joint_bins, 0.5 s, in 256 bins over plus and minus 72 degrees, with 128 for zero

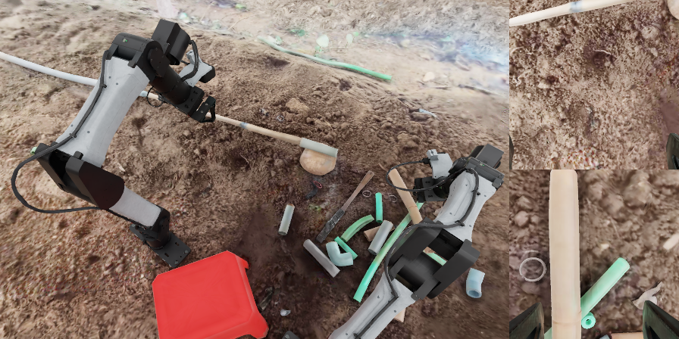R joints -7 141 134 -60 -14 -45, 569 -291 468, 40 19 -90, 63 -77 12, 65. L joints 13 77 96 -84 7 10, 272 308 669, 44 -2 -90, 2 -100 3, 98. Camera -76 -145 1186, 45 35 -82, 61 -80 0

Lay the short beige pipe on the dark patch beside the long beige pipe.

129 130 127 120 134 128 167 128 128 128 128 128 128 255
